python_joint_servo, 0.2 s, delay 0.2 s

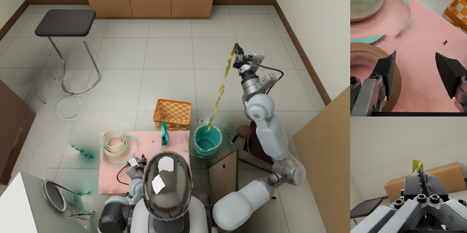R joints 25 32 -3 105 111 -28 43, 613 -273 1239, 96 19 20, 25 -91 -33, 3. L joints 89 -73 -16 -134 -49 17 -50, 392 218 534, 81 13 -57, 39 -84 36, 46. Camera -87 -21 1756, 55 0 -84, 1 -100 0
right.servo_j([0.435, 0.553, -0.053, 1.837, 1.942, -0.497, 0.754])
right.gripper.move(0.003)
left.servo_j([1.562, -1.272, -0.278, -2.335, -0.860, 0.298, -0.874])
left.gripper.move(0.046)

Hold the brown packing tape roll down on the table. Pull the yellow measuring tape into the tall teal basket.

right.gripper.move(0.000)
left.servo_j([1.556, -1.265, -0.280, -2.343, -0.862, 0.291, -0.877])
